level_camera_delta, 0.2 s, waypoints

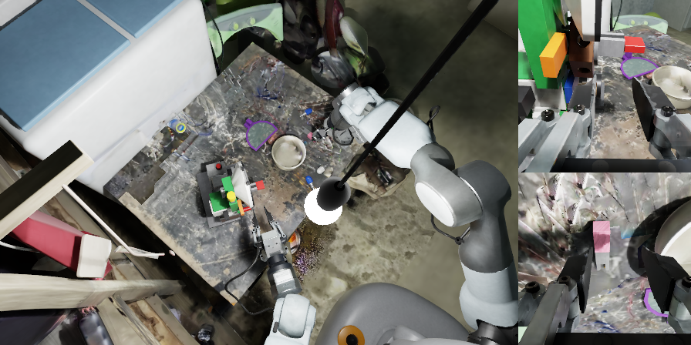R 204 1026 490, -20 97 16, -76 -5 -65, 40. L 0 908 201, -29 27 92, 95 -3 30, 29. Camera 1099, 0 94 33, 100 0 0

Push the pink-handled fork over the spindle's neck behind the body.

R506506505503500497501 L500500500
